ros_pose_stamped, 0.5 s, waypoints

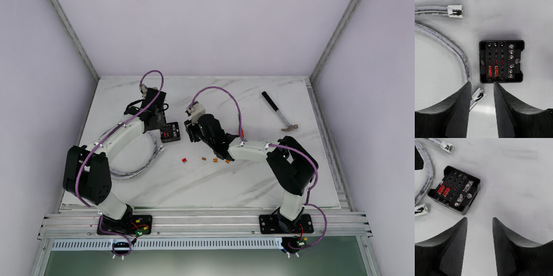R 365 63 118, 73 57 -37, 61 -79 -1, 34. L 379 201 123, 63 10 -77, 18 -98 2, 31. Camera -169 5 945, 50 -1 -86, -1 -100 1
right_pose: {position: {x: 0.3651, y: 0.0627, z: 0.1181}, orientation: {x: -0.784, y: -0.264, z: -0.530, w: 0.186}}
right_gripper: {position: 0.0341}
left_pose: {position: {x: 0.3794, y: 0.2008, z: 0.1234}, orientation: {x: -0.938, y: -0.090, z: -0.335, w: 0.020}}
left_gripper: {position: 0.0306}

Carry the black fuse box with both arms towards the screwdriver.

right_pose: {position: {x: 0.3605, y: 0.0699, z: 0.1028}, orientation: {x: -0.776, y: -0.289, z: -0.525, w: 0.194}}
right_gripper: {position: 0.0337}
left_pose: {position: {x: 0.3624, y: 0.2026, z: 0.0913}, orientation: {x: -0.950, y: -0.086, z: -0.299, w: 0.032}}
left_gripper: {position: 0.0301}
